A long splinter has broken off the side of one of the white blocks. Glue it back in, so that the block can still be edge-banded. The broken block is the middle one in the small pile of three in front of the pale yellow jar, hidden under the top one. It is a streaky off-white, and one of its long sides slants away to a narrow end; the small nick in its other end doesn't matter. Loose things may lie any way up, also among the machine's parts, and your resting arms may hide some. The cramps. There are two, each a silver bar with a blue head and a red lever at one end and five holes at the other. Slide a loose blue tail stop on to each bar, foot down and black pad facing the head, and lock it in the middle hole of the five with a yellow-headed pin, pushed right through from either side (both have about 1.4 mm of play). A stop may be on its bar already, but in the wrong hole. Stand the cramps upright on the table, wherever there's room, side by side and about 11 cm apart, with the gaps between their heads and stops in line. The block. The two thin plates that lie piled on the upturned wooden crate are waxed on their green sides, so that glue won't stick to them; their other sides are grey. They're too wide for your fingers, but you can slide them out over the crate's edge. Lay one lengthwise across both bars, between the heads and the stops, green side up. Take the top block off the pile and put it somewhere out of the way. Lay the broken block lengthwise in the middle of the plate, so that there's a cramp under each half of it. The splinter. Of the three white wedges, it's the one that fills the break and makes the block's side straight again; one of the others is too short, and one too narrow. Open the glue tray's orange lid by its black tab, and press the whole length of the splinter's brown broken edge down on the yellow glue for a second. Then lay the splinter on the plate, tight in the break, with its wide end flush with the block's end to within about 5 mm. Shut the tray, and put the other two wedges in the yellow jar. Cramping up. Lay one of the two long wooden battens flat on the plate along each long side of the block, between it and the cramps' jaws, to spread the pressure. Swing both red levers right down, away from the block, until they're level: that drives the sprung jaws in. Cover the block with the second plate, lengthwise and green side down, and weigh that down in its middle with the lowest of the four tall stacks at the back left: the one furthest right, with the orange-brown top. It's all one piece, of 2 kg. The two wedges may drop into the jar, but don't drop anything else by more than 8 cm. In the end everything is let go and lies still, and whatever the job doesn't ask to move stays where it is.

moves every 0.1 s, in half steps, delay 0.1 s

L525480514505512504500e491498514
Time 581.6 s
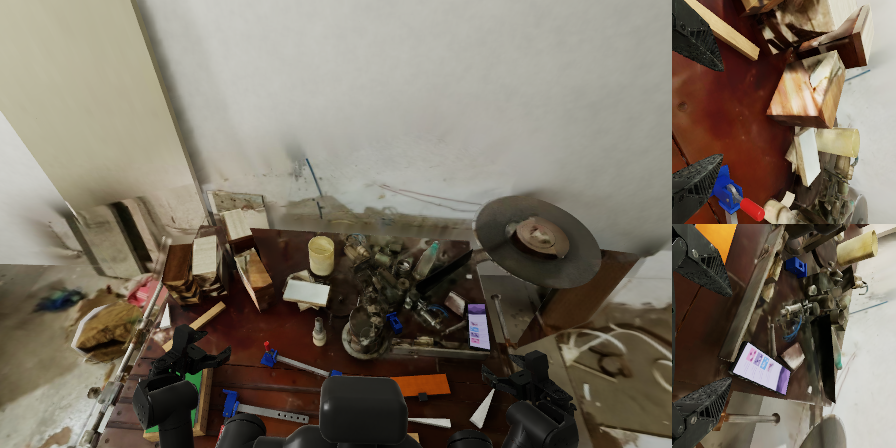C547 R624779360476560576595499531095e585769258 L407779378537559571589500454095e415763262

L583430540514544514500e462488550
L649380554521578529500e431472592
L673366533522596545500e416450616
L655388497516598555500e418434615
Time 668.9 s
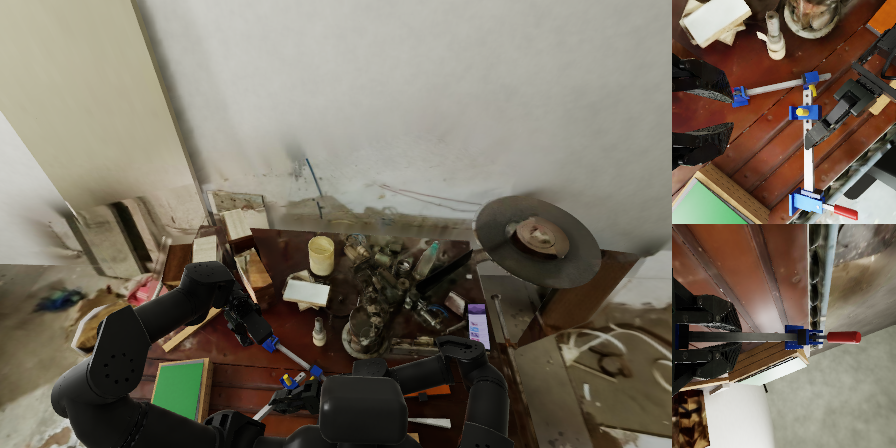C547 R449787328408539497462415538012e590730332 L438747363509600499427506432026e404642296

L360454514500498504500e448542468
L388470503500498506500e462536477
L432484500e478522485
L473492503e492510493
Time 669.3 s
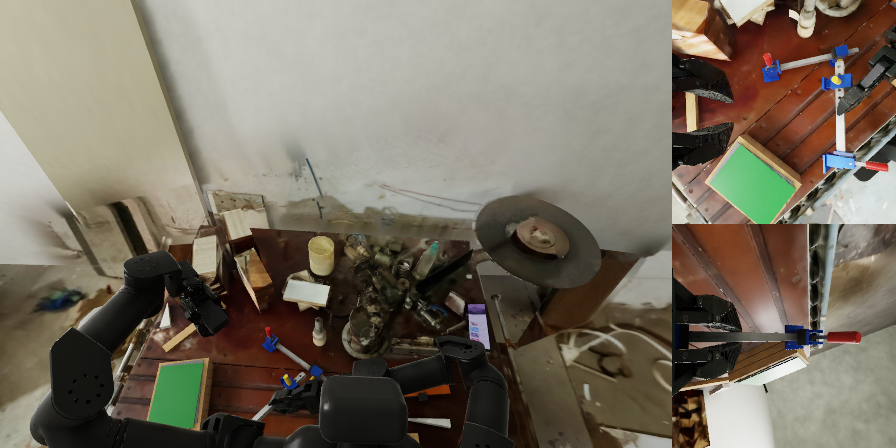C547 R449787328408539497462415538012e590730332 L413739364505600498427503432026e395650290

L493498502
hold
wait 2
R498494506499502502490e500498500
R490478520494508504490e499494504
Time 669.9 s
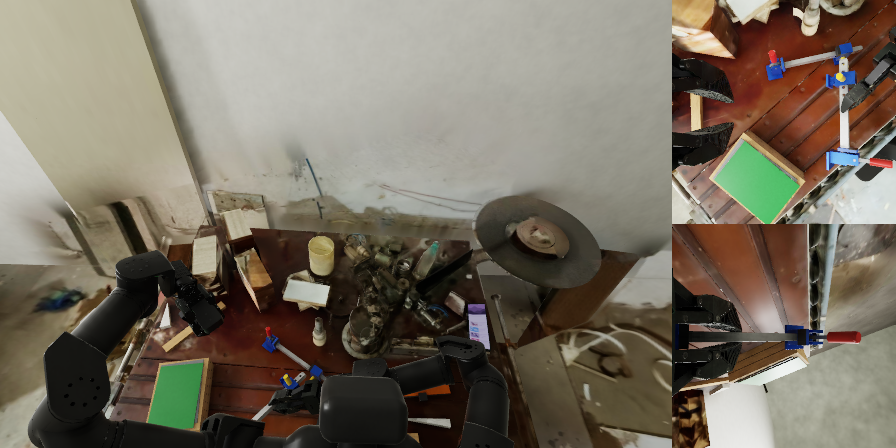C547 R449787328408539497463415538012e590730332 L411738364505600499427503431026e394651289

R483458540487518506490e495490507
R474438557482526508490e491486512
R475428561478530509490e489482513
R478430558476530506490e488478515
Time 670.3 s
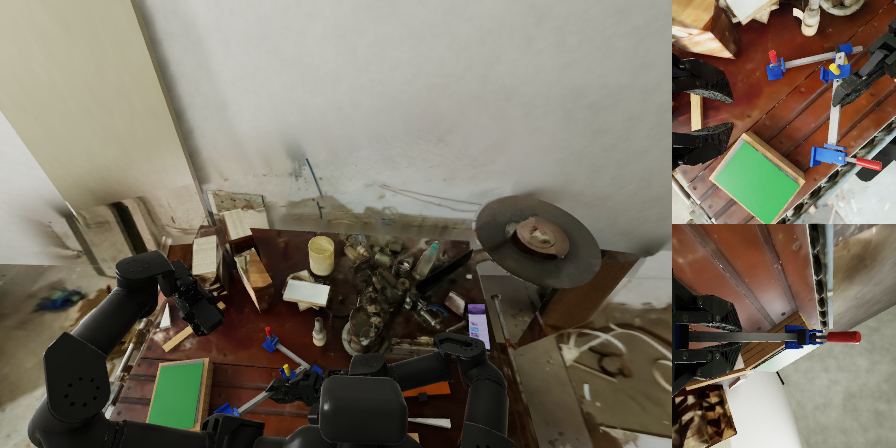C547 R446780337407536506472420553012e589728333 L411738364505600499427503431026e394651289

R485436550475528503490e487476517
R491446540474526501490e488476515
R496456526477524498490e488476515
R502466511480518497490e489478513
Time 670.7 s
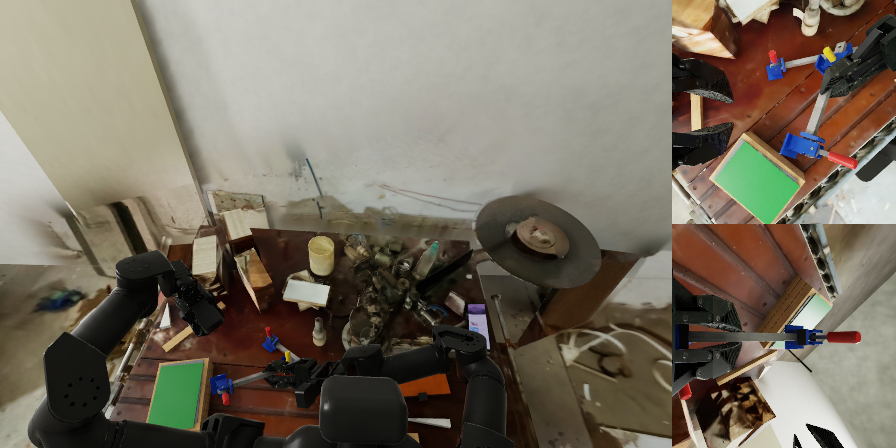C547 R445771346410539519486433573012e587724336 L411738364505600499427503431026e394651289

R503472499482512496490e492480510
R504480500489508496490e493484508
R501484498494504498490e494490504
R498490499e497496503
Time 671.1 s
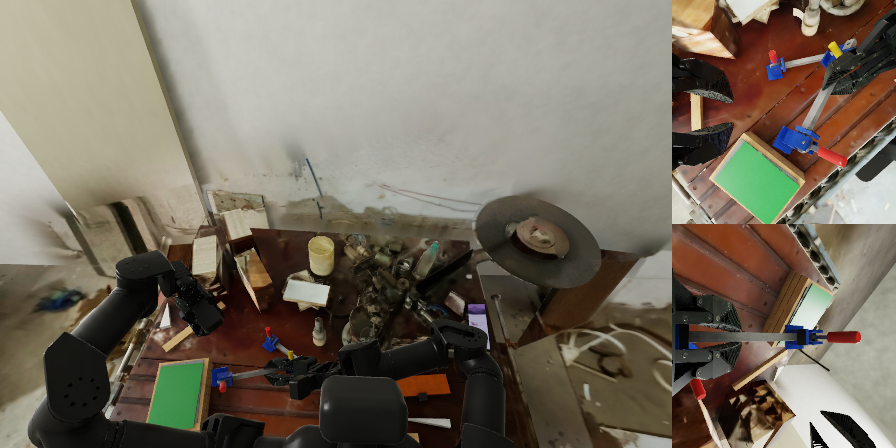C547 R446768346413545521490443581012e585721338 L411738364505600499427503431026e394651289

R497492503
R499492504
R499492504
R499494504
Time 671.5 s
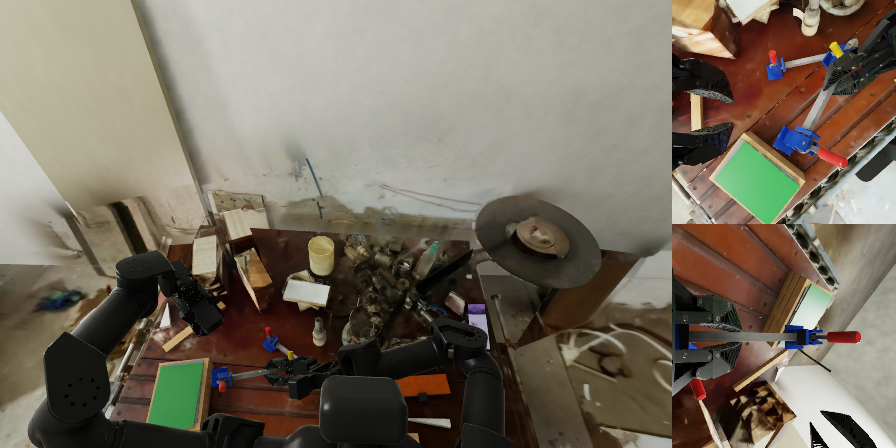C547 R446767346414546521490443582012e585720338 L411738364505600499427503431026e394651289

R499496502
hold
R498500499499502502490e498500499
R493502495492504503490e494502500
R490510488485508505490e489506502
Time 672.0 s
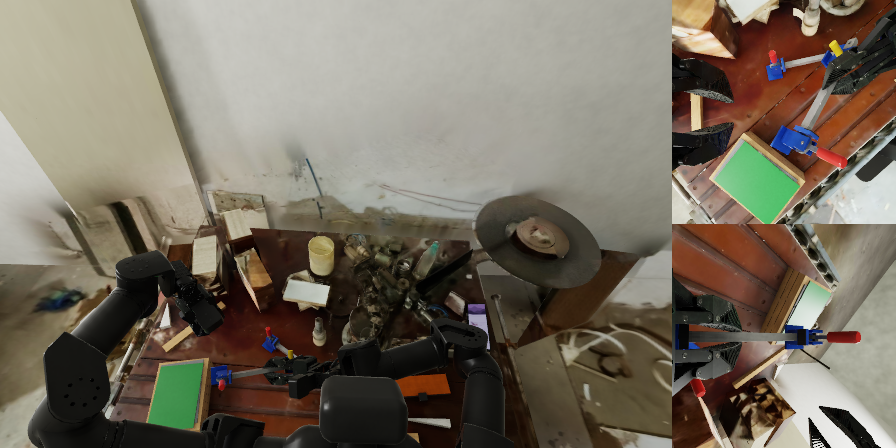C547 R446766346413545522492444582012e584720338 L411738364505600499427503431026e394651289

R486516486478514507490e482508502
R485524484472520506490e478512502
R485528484467524507490e474514501
R490536488464528506490e472514500
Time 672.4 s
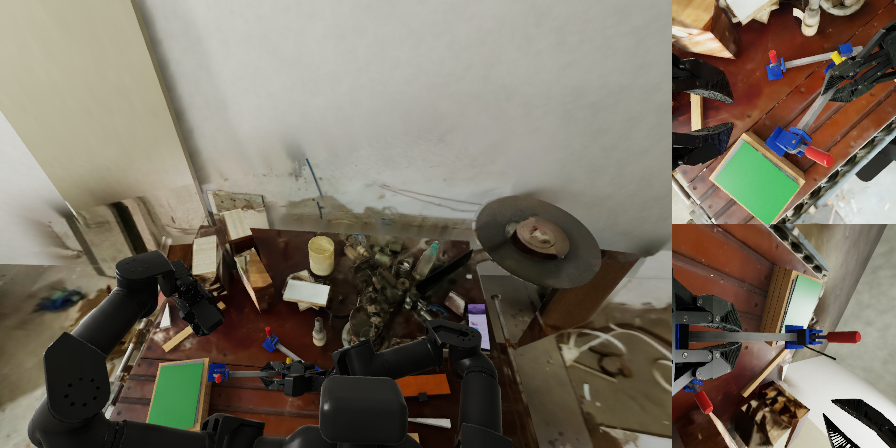C547 R443769344414544525505458591012e581722338 L411738364505600499427503431026e394651289

R497544492463532501490e471514502
R504552500463536497490e470514501
R510558497464538493490e468514499
R519562496467538490490e468514499
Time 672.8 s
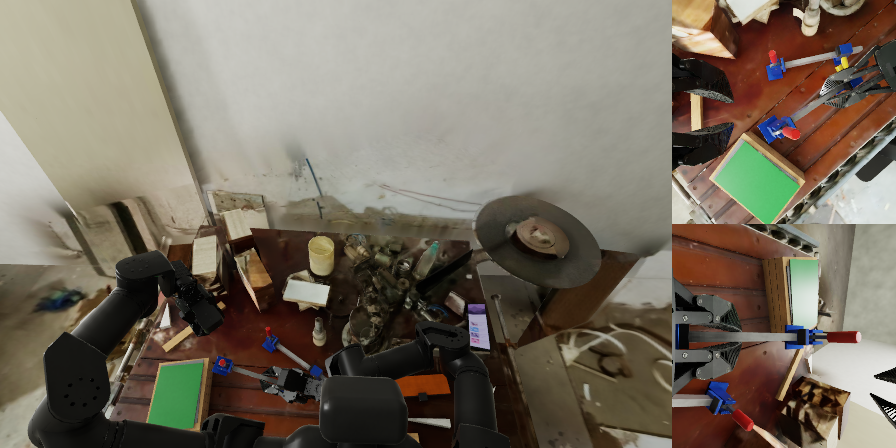C547 R444777344421551534530483594012e576724339 L411738364505600499427503431026e394651289

R524564492471534487490e473514498
R529560492474530484490e475512497
R529552492479526483490e479510499
R522540491485518488490e484508498
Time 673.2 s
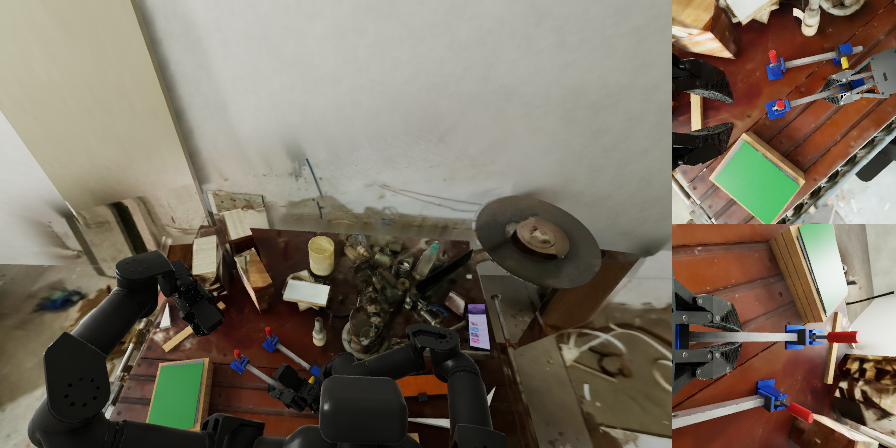C547 R449789344437566541552497585012e571726338 L411738364505600499427503431026e394651289

R514526492490510492490e490506498
R505514493495504496490e496504499
R500506496
R499502497
